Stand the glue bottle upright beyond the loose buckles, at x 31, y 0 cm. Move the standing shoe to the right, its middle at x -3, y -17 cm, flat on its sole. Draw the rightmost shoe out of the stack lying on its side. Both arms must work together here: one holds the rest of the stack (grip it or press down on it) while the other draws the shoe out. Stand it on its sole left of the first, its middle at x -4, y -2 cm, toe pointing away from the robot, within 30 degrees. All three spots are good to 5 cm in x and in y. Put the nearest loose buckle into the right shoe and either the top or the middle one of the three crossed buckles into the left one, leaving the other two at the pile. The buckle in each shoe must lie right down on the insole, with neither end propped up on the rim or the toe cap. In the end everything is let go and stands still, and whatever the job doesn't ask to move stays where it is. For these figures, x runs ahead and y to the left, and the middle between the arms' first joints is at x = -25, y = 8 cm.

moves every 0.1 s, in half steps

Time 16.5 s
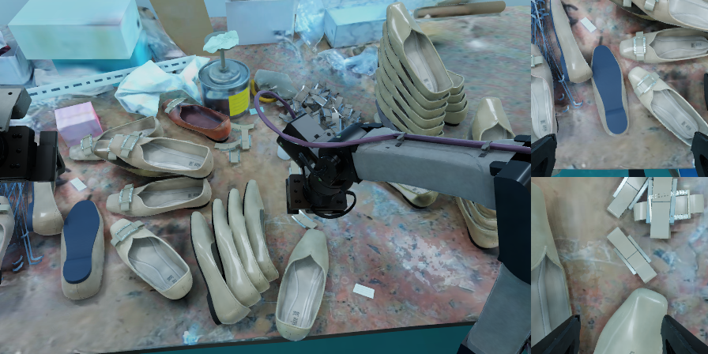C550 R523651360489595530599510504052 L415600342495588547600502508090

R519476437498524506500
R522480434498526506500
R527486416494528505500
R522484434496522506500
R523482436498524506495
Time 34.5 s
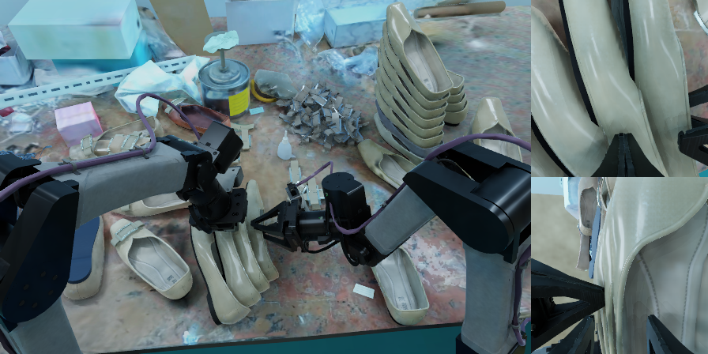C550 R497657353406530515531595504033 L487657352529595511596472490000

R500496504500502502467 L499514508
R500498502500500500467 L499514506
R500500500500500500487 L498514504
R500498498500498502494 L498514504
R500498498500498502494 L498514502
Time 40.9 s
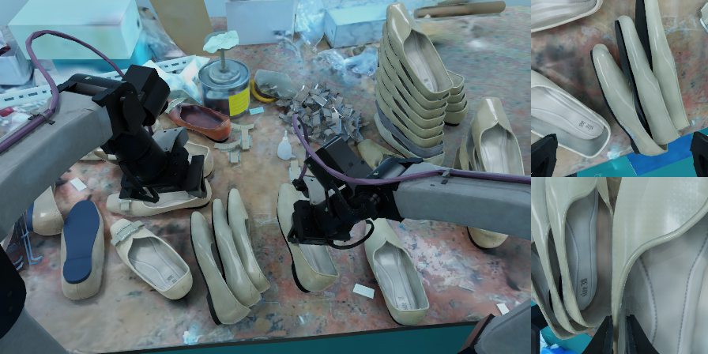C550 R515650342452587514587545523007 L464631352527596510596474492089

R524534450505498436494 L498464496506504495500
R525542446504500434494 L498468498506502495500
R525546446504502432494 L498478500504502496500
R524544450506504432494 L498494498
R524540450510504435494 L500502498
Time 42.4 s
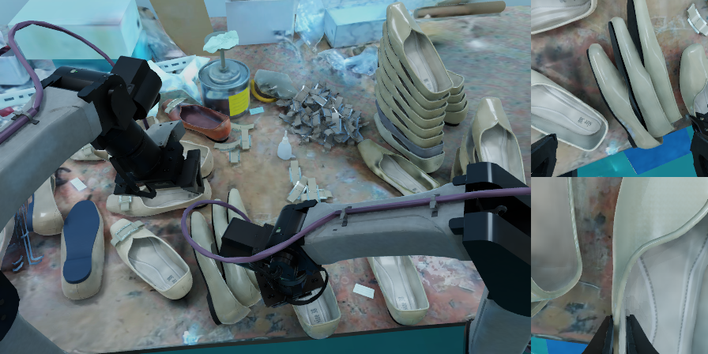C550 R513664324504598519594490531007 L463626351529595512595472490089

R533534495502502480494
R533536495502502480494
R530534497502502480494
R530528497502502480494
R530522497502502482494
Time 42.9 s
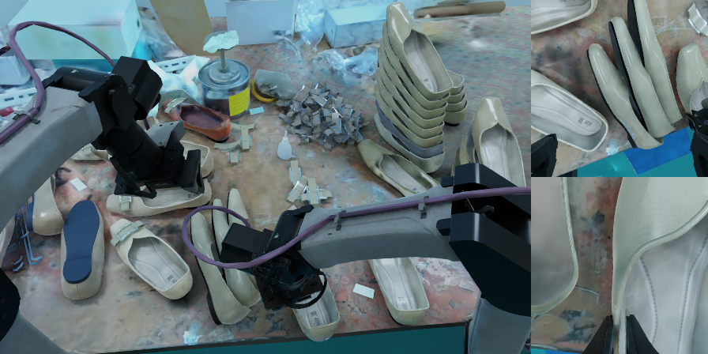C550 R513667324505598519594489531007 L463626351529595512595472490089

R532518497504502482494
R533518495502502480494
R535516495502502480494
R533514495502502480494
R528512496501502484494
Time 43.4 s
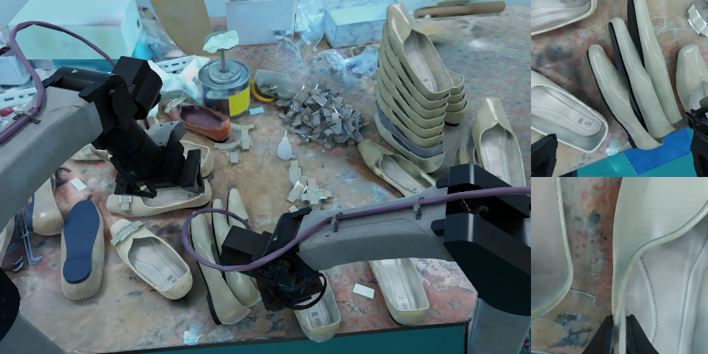C550 R514669324507598520594487531007 L463626351529595512595472490089

R524508496501502486494
R518504498501502490494
R512502497
R506500499
hold
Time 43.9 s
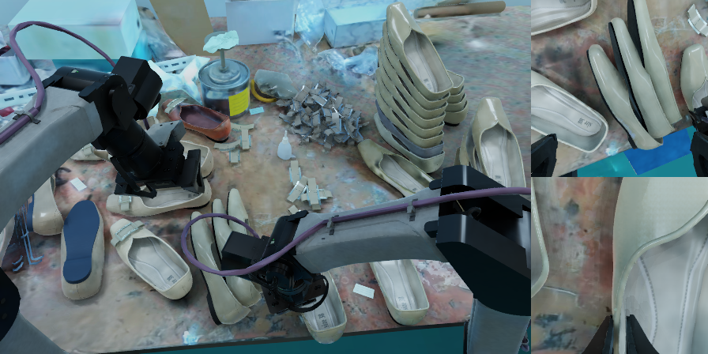C550 R517669323513597520594481530007 L463626351529595512595472490089

hold
hold
hold
R496500500500500502520
R496500500500500502520
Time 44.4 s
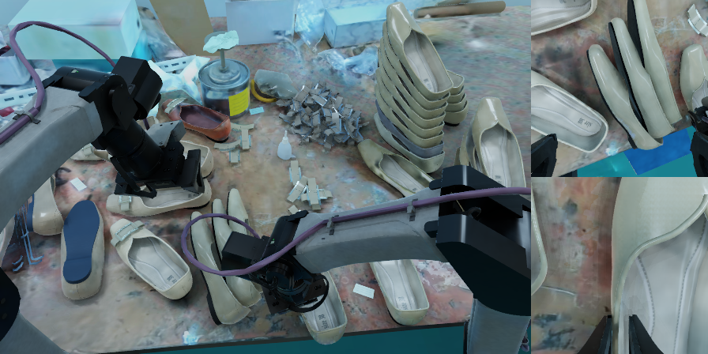C550 R517669323513597521594481530017 L463626351529595512595472490089

R496500500500500502516
hold
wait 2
R495482494
R493462489
R494432499500496504500
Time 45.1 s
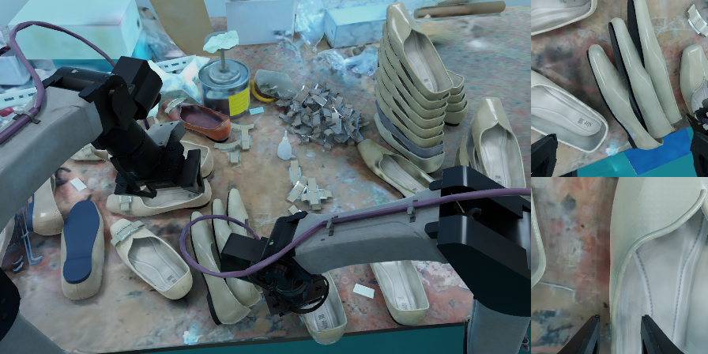C550 R517669323514597520593480530026 L463626351529595512595472490089

R493404511499492508500
R502410542499486512500
R515430563499478512500
R528458577497474510500
R526474578495470510500
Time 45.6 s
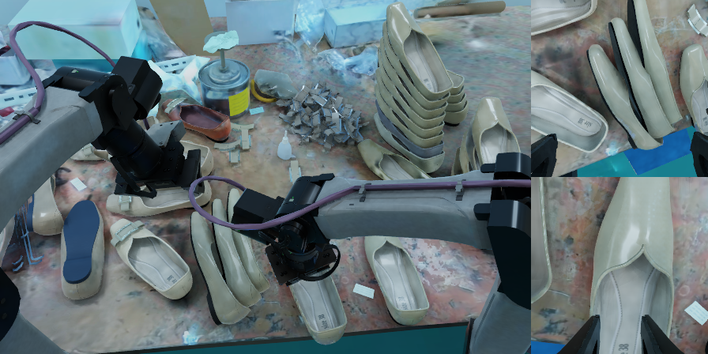C550 R519656333509597521592484536026 L463626351529595512595472490089

R516482578497464514500
R510484575497464516500
R505488579498462518505
R505492581500460520505
R501494582500460522500
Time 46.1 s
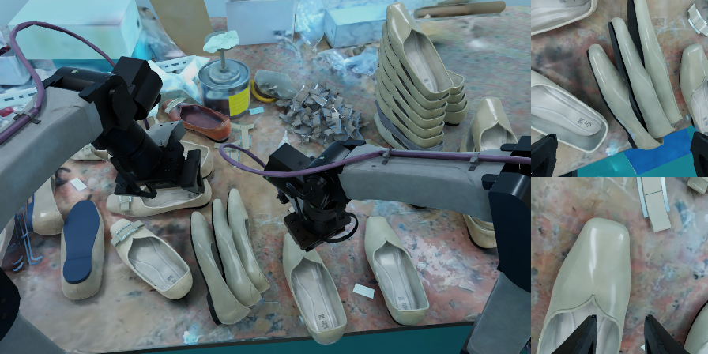C550 R526656349501598519586490550030 L463626351529595512595472490089

R496498576500462520500
R490502567500466518500
R483502557502468518500
R482500551502474518500
R480494544503478516500
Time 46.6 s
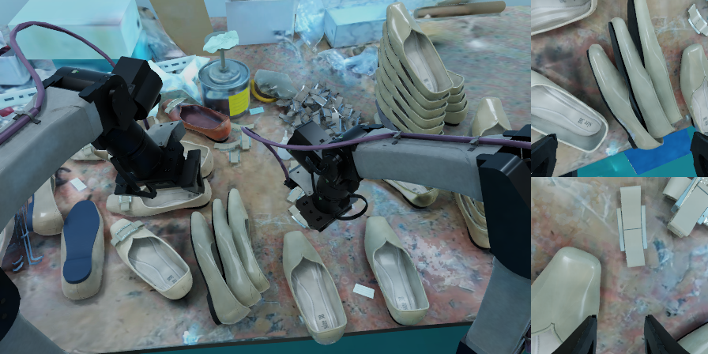C550 R529658359493598517579495562030 L463626351529595512595472490089

R480494543503482514506
R481494537503484514506
R483494533503486514500
R485494531503488514500
R483494533503488512500
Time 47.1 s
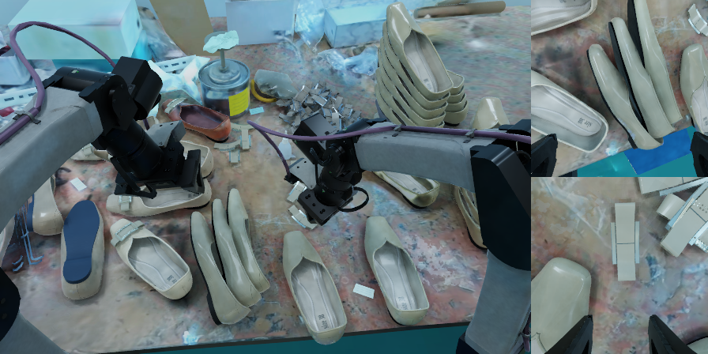C550 R530659363490598515575498566035 L463626351529595512595472490089

R483492533505490512500
R482492529505492512500
R482490521503494512500
R482490519503494512500
R483490517503496510500
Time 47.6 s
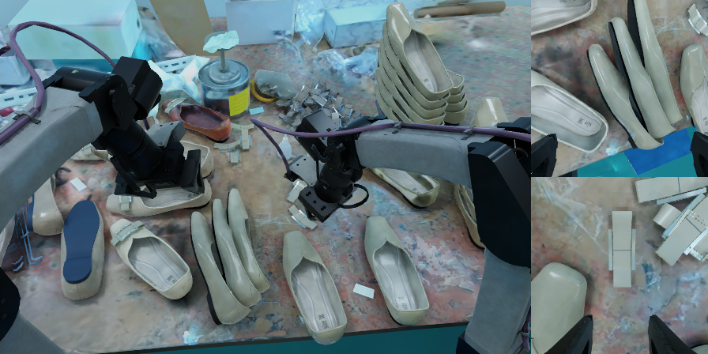C550 R529659365488598515573498568035 L463626351529595512595472490089

R483492517503496510500
R483492517503496510500
R485492515503498508500
R491494509501498506500
R494498505
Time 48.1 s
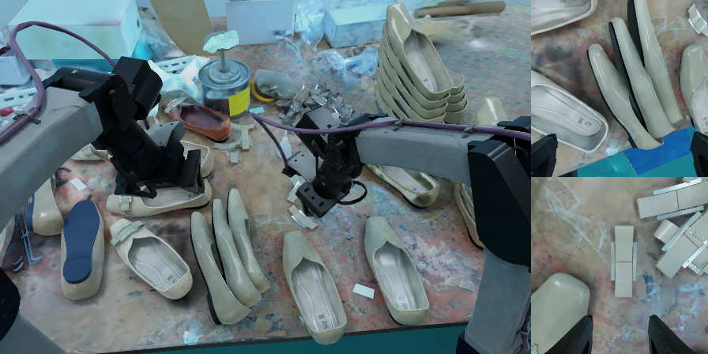C550 R527658367484597516572500569035 L463626351529595512595472490089

R498500502
hold
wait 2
R504522498498502498500
R506546497496502496500
R508574495495502494500
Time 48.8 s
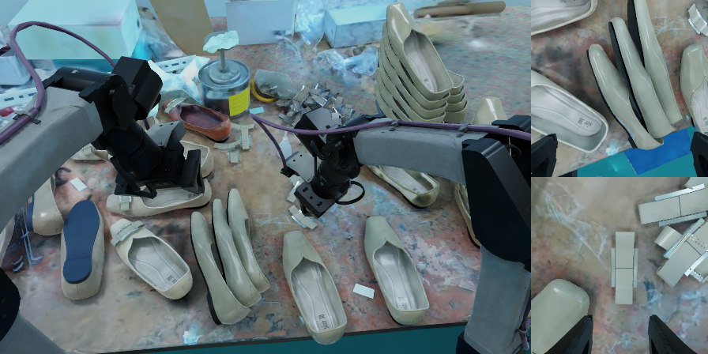C550 R527661367483597516572501569035 L463626351529595512595472490089

R513594489491504491500
R511590491493504491500
R506578499496502496500
R504548502
R506526501
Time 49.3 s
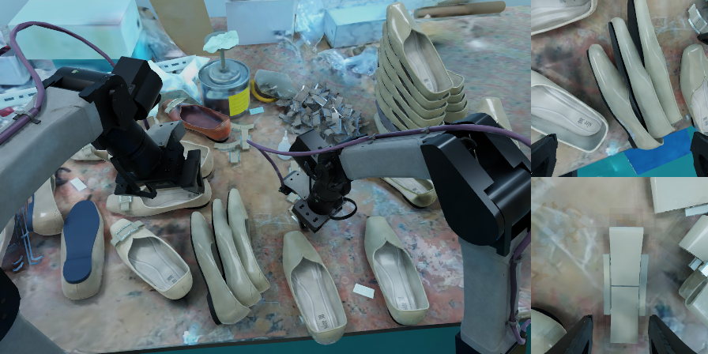C550 R527674367486598512572502569035 L463626351529595512595472490089

R506512497
R509510491
R511512487498502496495
R511512487498502496495
R511508489498502496494
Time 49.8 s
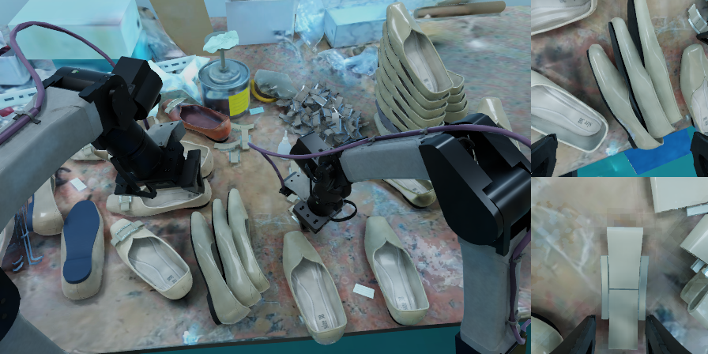C550 R527676367486598513572502569031 L463626351529595512595472490089

R506502495498502496494
R502498498500502498494
R502498498500502498494
R502498498500502498494
R502498498500500500494
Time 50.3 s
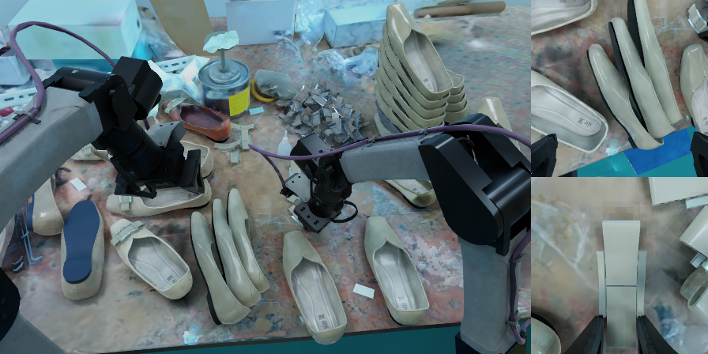C550 R528676367487598513573501568020 L463626351529595512595472490089

R502498498500500500494
R500498498500500500494
R500498498500500500494
R500498498500500500494
R500498498500500500495
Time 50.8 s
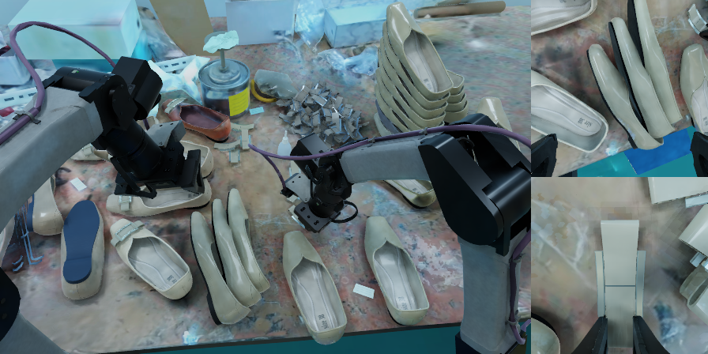C550 R528676367487598513573501568015 L463626351529595512595472490089

R500498498500500500495
R500474500500500500507
R502452500
R500430500
R493414507
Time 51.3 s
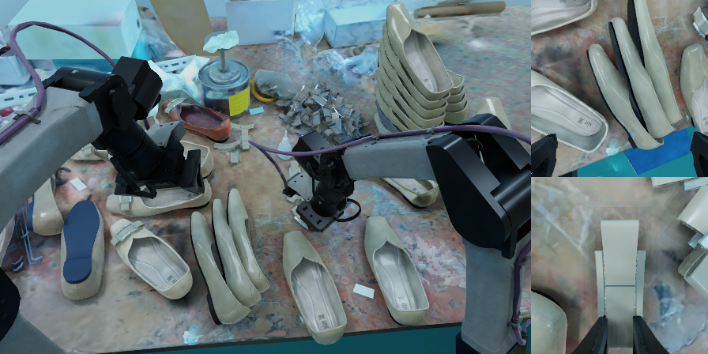C550 R529672365488599511573501568015 L463627351529595512595472490089

R489430513506500504500
R493454511
R496478506
R496486506
R491484509
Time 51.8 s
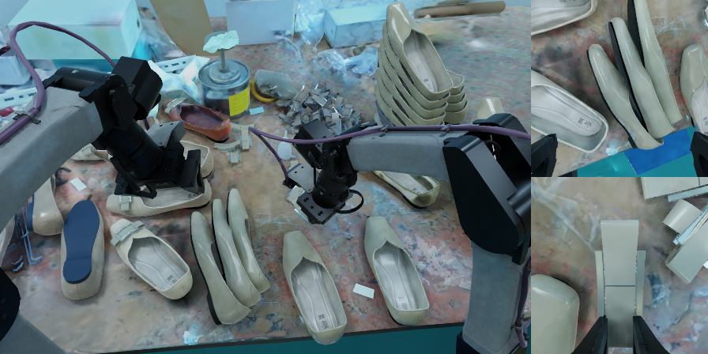C550 R529667365488599511573501568015 L463627351529595512595472490089

R491484511
R491484511
R493488509
R496492506
R498494504
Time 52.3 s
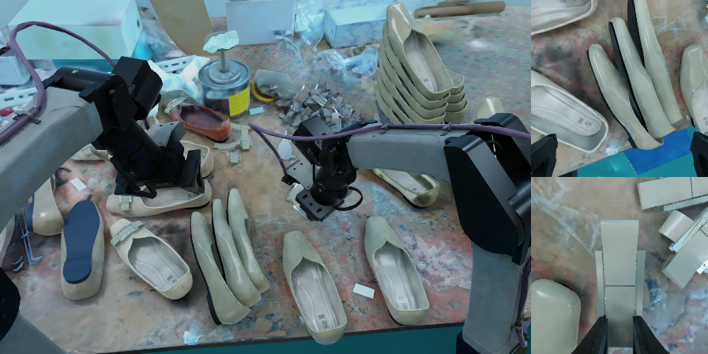C550 R528665367487598512573501568015 L463627351529595512595472490089

R498496502
hold
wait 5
R513492487498506500500
R528484474498514500500
R546474454496522498500
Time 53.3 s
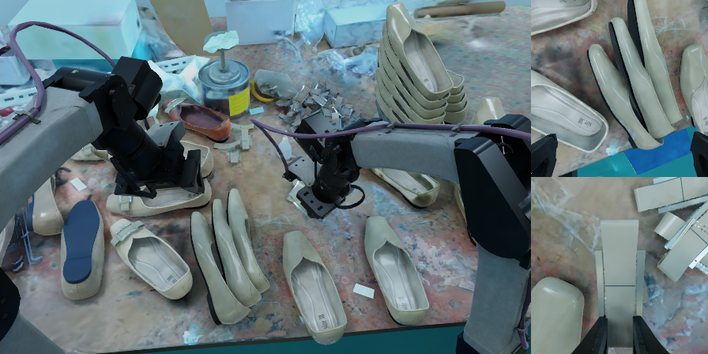C550 R529661366486598515575501566015 L463627351529595512596472490089

R561476437492528495500
R565486437491530493500
R570496436491532493500
R574504432491532493500
R574508430489532493500
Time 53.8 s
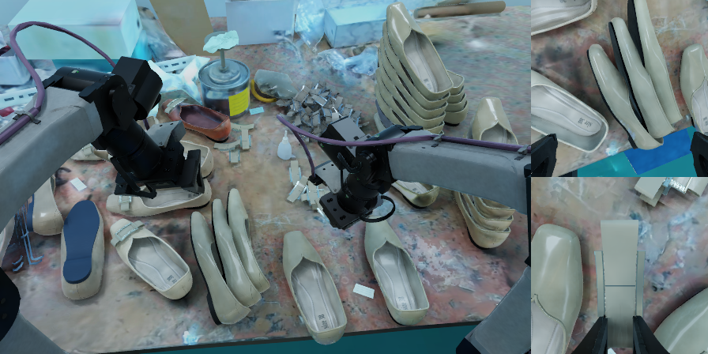C550 R540655354488598516585502552015 L463627351529595512596472490089

R574508430489534493500
R574512432491538493500
R570518436489536493500
R572520434489536493500
R574522432489536493500
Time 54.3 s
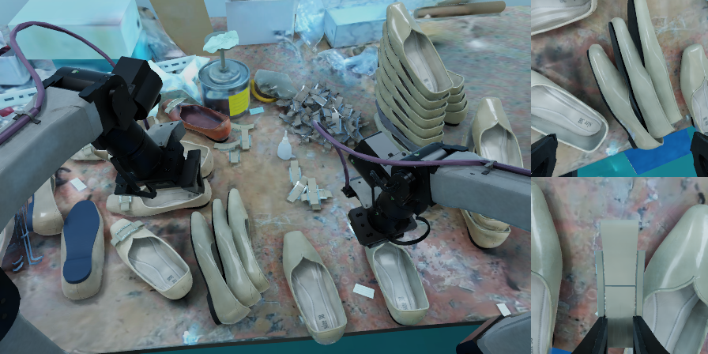C550 R550653344491598516594503535015 L463627351529595512596472490089

R576524428489536493500
R574528428489538491500
R572534430489540491500
R561548439489530491500
R553558448489522491500
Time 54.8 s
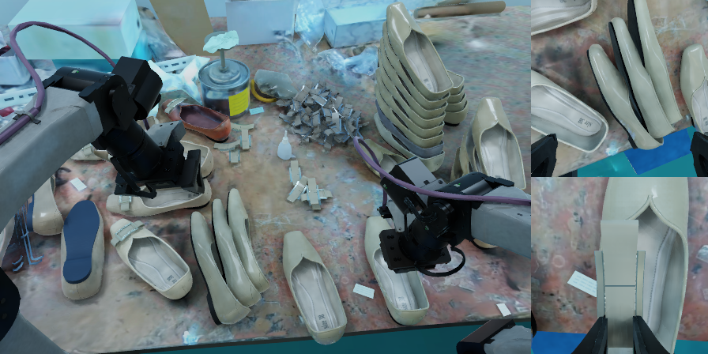C550 R563656331496599515599502512015 L463627351529595512596472490089

R535562467491512493500
R522560482494506496500
R510552495
R506544499
R506540499
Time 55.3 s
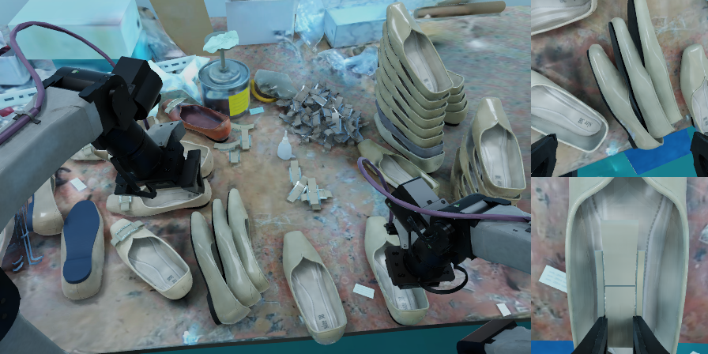C550 R566664328497599513600502508015 L463627351529595512596472490089

R506538497
R508538495494502496500
R508540495494502496500
R509540493494500496500
R509538491494500496500
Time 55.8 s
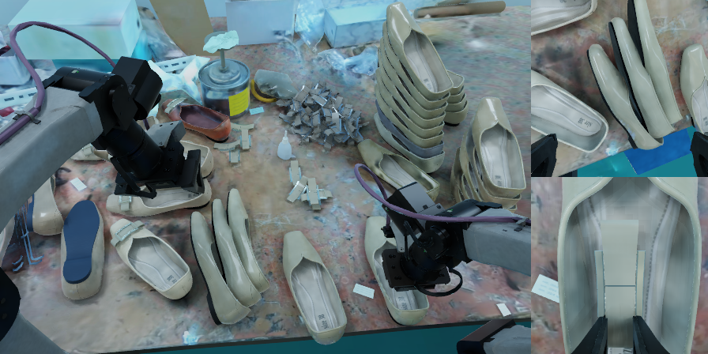C550 R566668329497599514600502508015 L463627351529595512596472490089

R509530491496500496500
R509526491494500496500
R509522491494500496500
R511522489495500494500
R511522489495500494500
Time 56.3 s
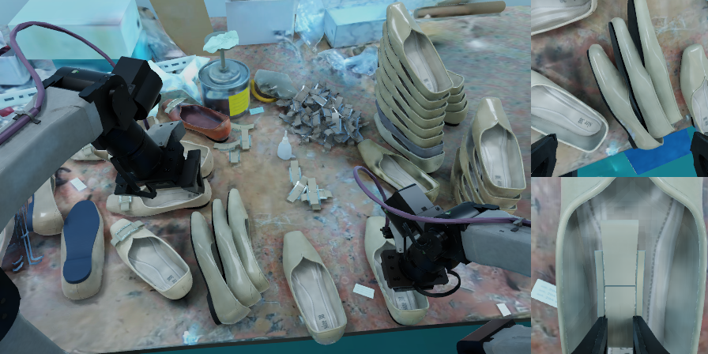C550 R566669329497599514600502508015 L463627351529595512596472490089

R511522487495500494500
R509518489494500496500
R507510493
R502502498
hold
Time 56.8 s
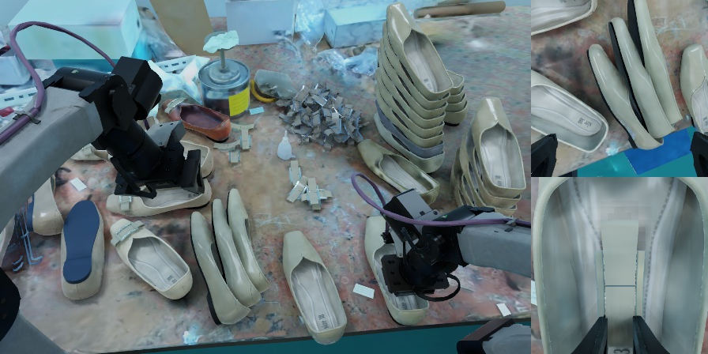C550 R567671328499599512600500508015 L463627351529595512596472490089

hold
R502500500500500500514
R502500498498500500513
R500500500498500500508
R500500498
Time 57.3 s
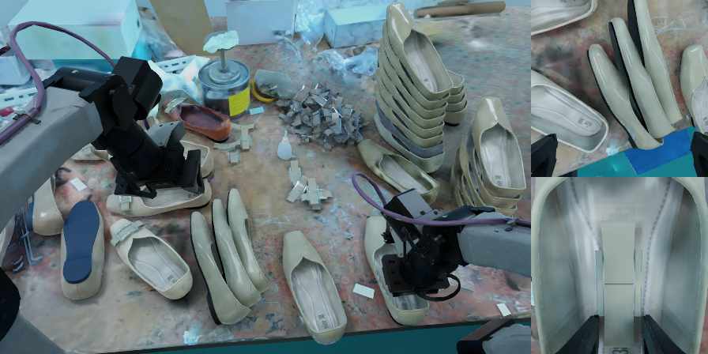C550 R567671328499599512600500507027 L463627351529595512596472490089

hold
hold
R500476496
R501454494
R492416503
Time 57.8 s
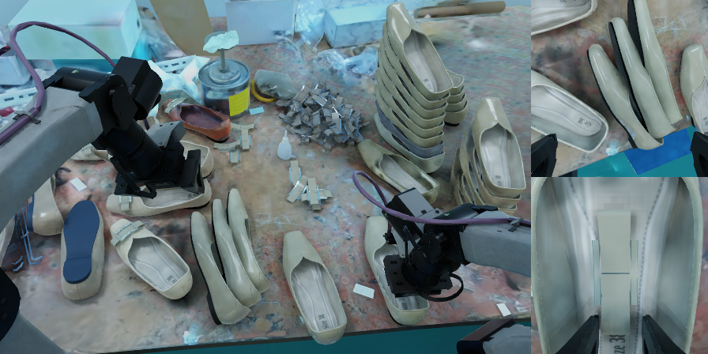C550 R568668327500599510600500507027 L463627351529595512596472490089

R483388515504500502500
R469404534504502500500
R464436541
R462464549498504496500
R473480536
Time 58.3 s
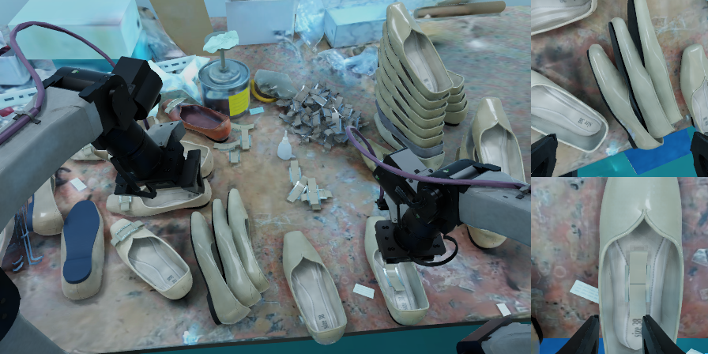C550 R561654336499599513600500507027 L463627351529595512596472490089

R466478547
R459476557506504501500
R448476574508504501500
R459480557508502501500
R457482561510504503500
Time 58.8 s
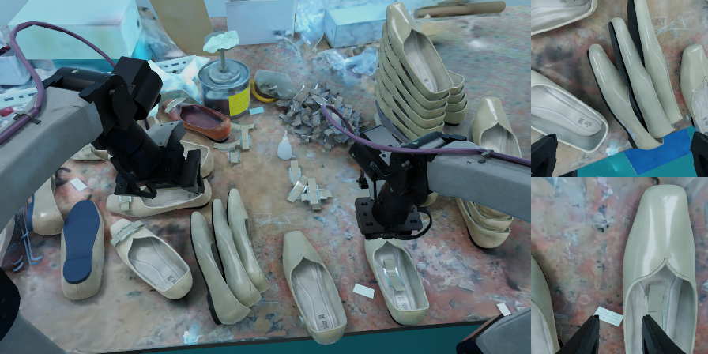C550 R554652346500599514600499506027 L463627351529595512596472490089

R454486566510504503500
R443486580510504503500
R452488564510502503500
R453490562510502503505
R450492566510502501505
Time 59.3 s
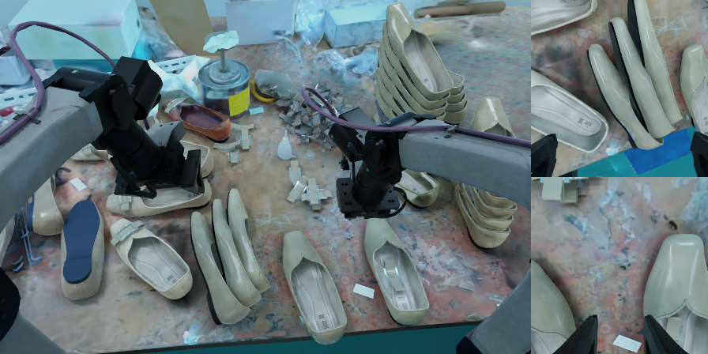C550 R547651358500599517600499506030 L463627351529595512596472490089

R441496579510504501500
R453496560508504501500
R457496555508504503500
R460494551508504503500
R457496555508502503500
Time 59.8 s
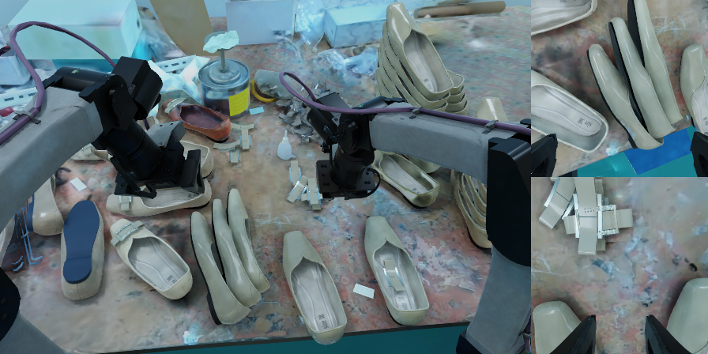C550 R539652370500598520600499504031 L463627351529595512596472490089

R462498547506502501500
R469498536
R471496530506502501505
R476496524504502500505
R480498520
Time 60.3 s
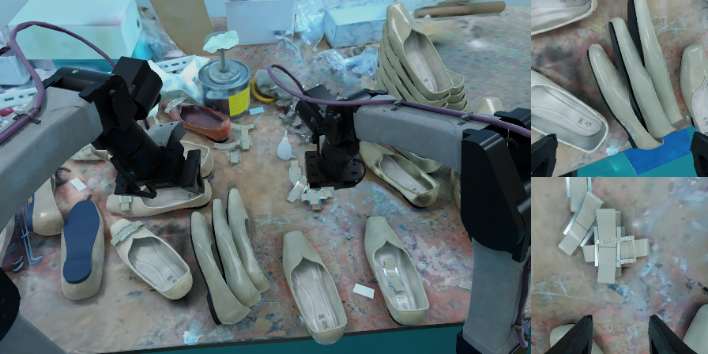C550 R534653376499598522600500504036 L463627351529595512596472490089

R480498520
R480498518
R480498518
R483498515
R487500509
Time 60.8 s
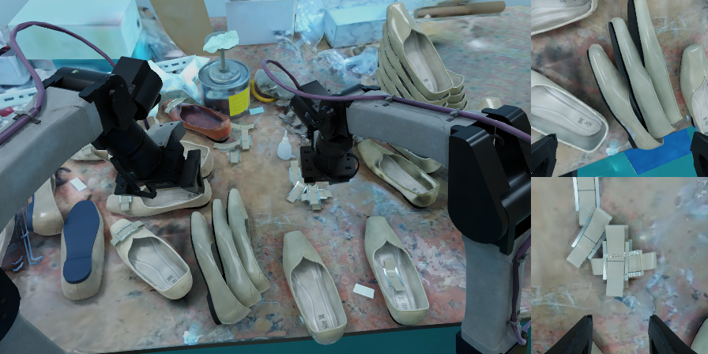C550 R532653379499598522600500504036 L463627351529595512596472490089

R490498503
R490498503
R490498503
R490498503
R492498503
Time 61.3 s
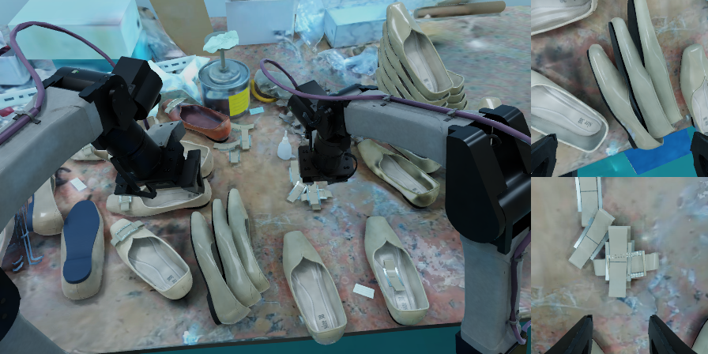C550 R531653380499598522600500504036 L463627351529595512596472490089

R496498502
hold
hold
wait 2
R498524496
R497548494496500500500
